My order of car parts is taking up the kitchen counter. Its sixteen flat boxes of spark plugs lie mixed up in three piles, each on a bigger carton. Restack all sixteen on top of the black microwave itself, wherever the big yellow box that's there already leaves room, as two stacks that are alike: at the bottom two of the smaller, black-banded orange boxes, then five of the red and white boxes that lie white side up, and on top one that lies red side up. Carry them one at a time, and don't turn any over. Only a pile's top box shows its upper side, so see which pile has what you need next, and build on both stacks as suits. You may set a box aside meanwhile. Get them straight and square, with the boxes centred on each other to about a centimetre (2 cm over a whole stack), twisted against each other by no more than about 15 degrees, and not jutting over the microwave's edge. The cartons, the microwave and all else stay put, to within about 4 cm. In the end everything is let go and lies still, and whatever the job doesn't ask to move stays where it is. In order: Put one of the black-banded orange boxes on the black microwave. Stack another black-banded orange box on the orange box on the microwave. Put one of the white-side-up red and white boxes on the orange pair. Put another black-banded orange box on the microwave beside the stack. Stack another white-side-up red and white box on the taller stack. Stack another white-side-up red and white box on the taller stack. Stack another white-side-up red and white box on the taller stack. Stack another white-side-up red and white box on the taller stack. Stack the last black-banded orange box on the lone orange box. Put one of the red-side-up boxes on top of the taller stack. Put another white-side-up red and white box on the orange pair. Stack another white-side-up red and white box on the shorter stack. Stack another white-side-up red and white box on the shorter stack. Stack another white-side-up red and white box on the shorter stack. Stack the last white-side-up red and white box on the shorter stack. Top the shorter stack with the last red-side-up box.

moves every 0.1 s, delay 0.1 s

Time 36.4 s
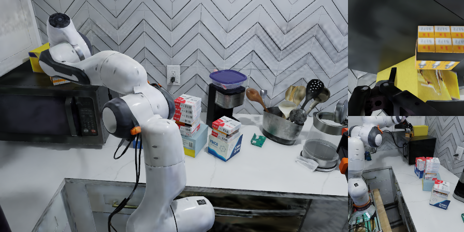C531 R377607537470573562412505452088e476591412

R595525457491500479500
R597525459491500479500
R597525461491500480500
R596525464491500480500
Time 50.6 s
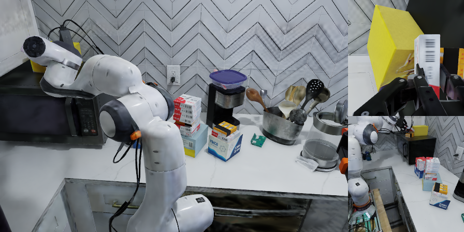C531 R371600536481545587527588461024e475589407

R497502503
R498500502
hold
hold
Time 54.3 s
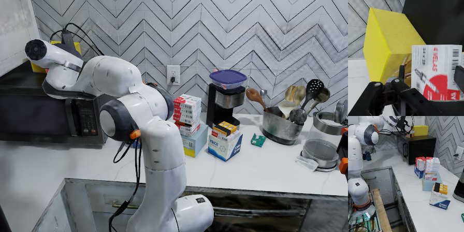C531 R372603538482545587526588460068e475590408

R508496485
R517488471499500500520
R527481457499500500519
R536472448500505503517
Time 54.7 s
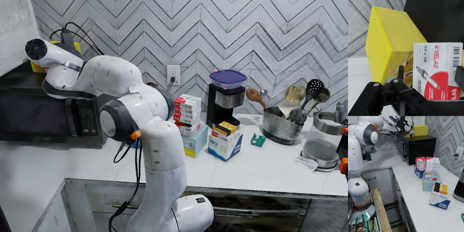C531 R371601536480545587525588460075e476589406

R543467444501511507508
R555463438501518513500
R566463434500524518500
R580466433500528520500
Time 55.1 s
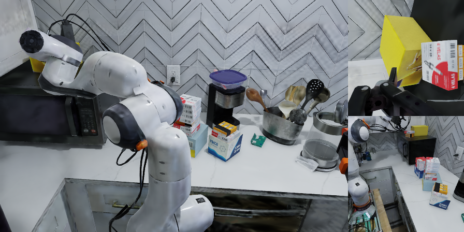C531 R378588523483541589514591461088e481583393

R589469433500529521500
R599479439500530522500
R605488446500530522500
R611501455501530522500
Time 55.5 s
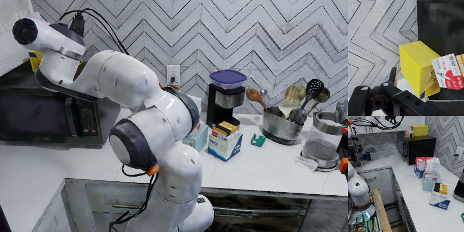C531 R396574508494538592488591461088e489580375

R613510462501530522500
R614521469501530522500
R613528473501530522500
R611535478501530522500
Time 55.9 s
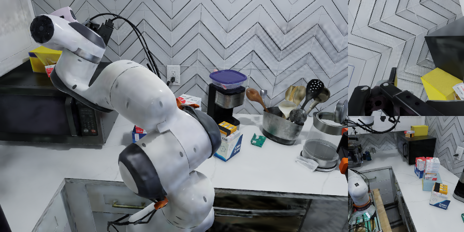C531 R429570499511538592454584471088e498583355

R609540482501530523500
R607545486501530523500
R604548488502530523500
R600552491502530522500
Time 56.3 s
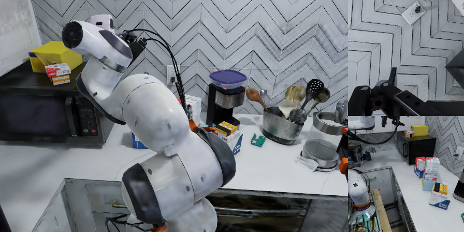C531 R456576497525541588433573485088e501587344

R596554494503529522500
R592557497503528523500
R590560499503528523500
R587563501503528523500
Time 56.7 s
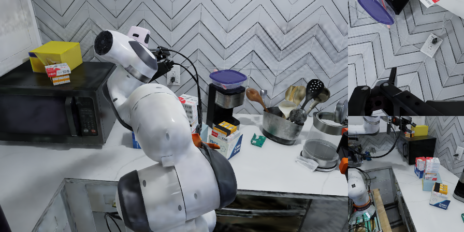C531 R488590499540548578416553510088e499589338

R584564502503527523500
R580567503504527523500
R578570505503528523500
R574574506503528523500
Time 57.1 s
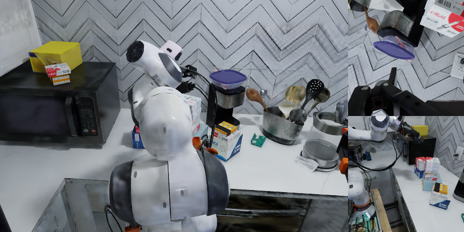C531 R514607501547556569412532534088e496589339

R571576507503528523500
R567579506503528523500
R565582505502528523500
R557582503502521517500
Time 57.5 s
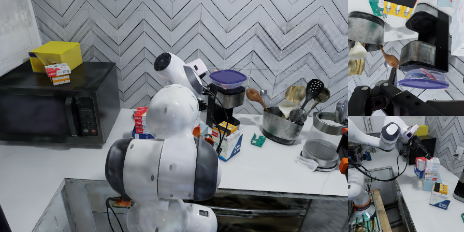C531 R535627504549565558419511557088e493585349

R550582501501514511500
R538572498501508506500
R529561494500506503500
R517540492500504501500
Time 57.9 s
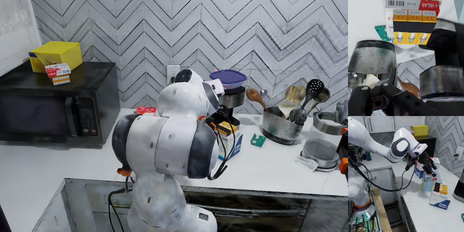C531 R550648507548571552426501567088e494581361

R508523491500503500500
R503511491
R501506490
R501506489
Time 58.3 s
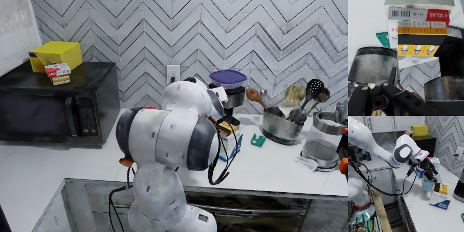C531 R553655507548571552426500568088e494580366

R501506489
R500505490
R499503491
R498501494
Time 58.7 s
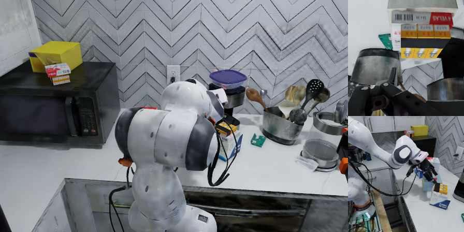C531 R554656506549571551428500569088e494581366

R499499496
R499499498
hold
hold
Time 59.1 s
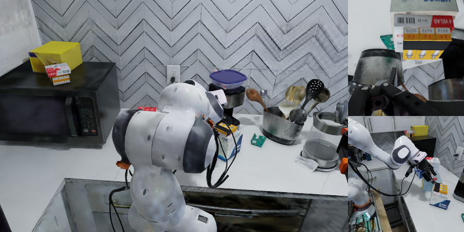C531 R553656504549571551428500569088e493581364

hold
hold
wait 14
R507508508
R513517514500501500500
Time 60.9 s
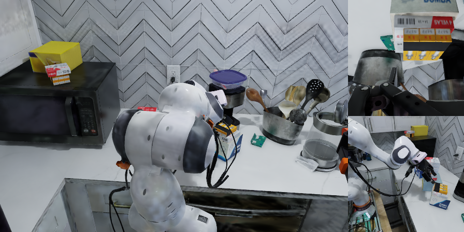C531 R553657504549571551428501569087e493581365

R520528521
R524535527500502501500
R521536525
R516533523
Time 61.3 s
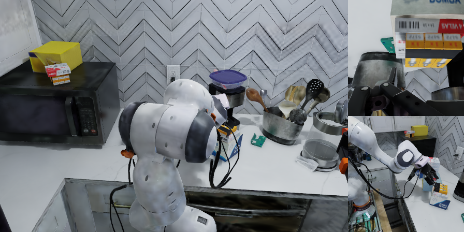C531 R557662507550571550428501570087e495580371

R510525517
R506517512
R503508507
R501503504
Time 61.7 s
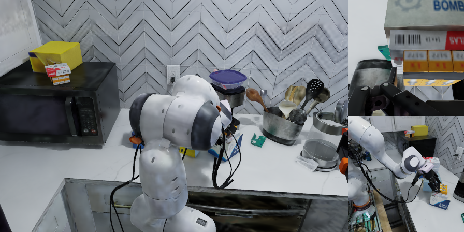C531 R561672512550572549429502570087e499580382

R500498502502501500460
R499497501502501500460
R499493501502500500460
R499491499501500500460
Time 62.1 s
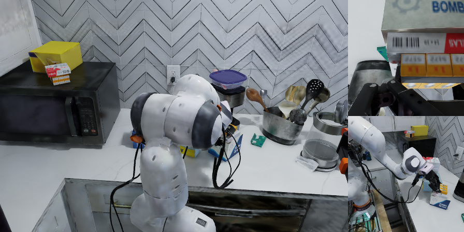C531 R561673513550572549429501571075e499580383

R497480497501500500460
R495470495501500500460
R492456492501500499460
R490447489
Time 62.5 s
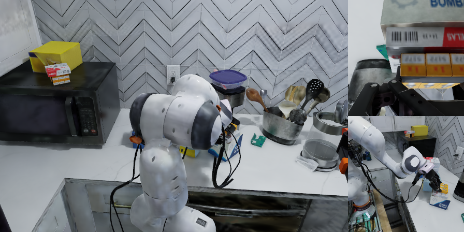C531 R561670513549572550429500571074e499580382

R491457487
R494471487
R496486488
R498496489
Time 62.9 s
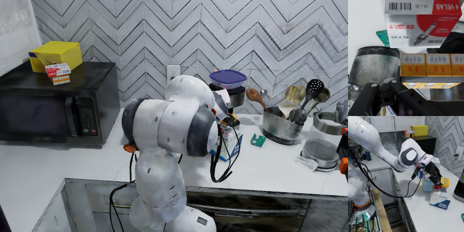C531 R559659513550570551429500571074e496580376

R498499490
R498498491
R497497492
R497496494
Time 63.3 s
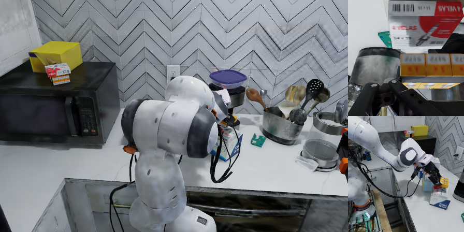C531 R559659512550571550429500571074e496580374

R498497496
R499498498
R501500499
hold
